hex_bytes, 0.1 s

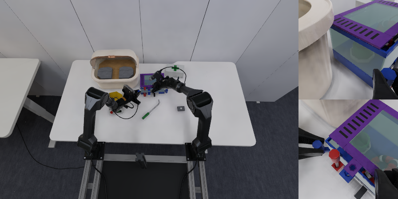R 24 962 610, -47 76 46, 69 -1 72, 14. L -95 1010 578, 64 35 69, 73 0 -68, 16. Camera 1079, -1 89 45, 100 2 0

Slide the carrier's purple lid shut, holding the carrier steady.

7FE7FC7FD800800800FFF800800800800800800FFF
